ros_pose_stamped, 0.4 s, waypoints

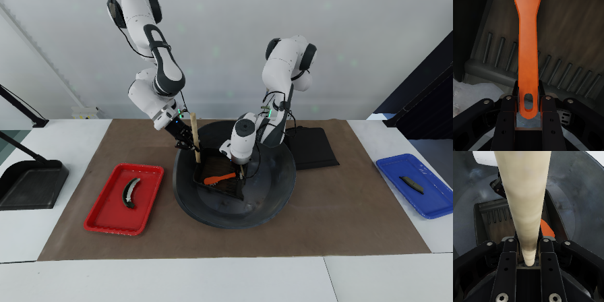R 533 -133 210, 35 68 -65, 89 -47 -1, 21. L 588 45 57, -1 0 -100, -99 -14 1, 24. Camera 977 -40 803, -58 4 -81, 3 100 3
right_pose: {position: {x: 0.5327, y: -0.1326, z: 0.2097}, orientation: {x: -0.777, y: -0.468, z: -0.359, w: 0.221}}
right_gripper: {position: 0.0206}
left_pose: {position: {x: 0.5882, y: 0.0454, z: 0.0565}, orientation: {x: 0.756, y: -0.654, z: -0.004, w: 0.002}}
left_gripper: {position: 0.0242}

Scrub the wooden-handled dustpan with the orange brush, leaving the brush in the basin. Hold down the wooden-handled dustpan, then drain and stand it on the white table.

right_pose: {position: {x: 0.5320, y: -0.1339, z: 0.2068}, orientation: {x: -0.779, y: -0.468, z: -0.357, w: 0.217}}
right_gripper: {position: 0.0002}
left_pose: {position: {x: 0.5906, y: 0.0477, z: 0.0523}, orientation: {x: 0.723, y: -0.690, z: -0.002, w: -0.001}}
left_gripper: {position: 0.0000}
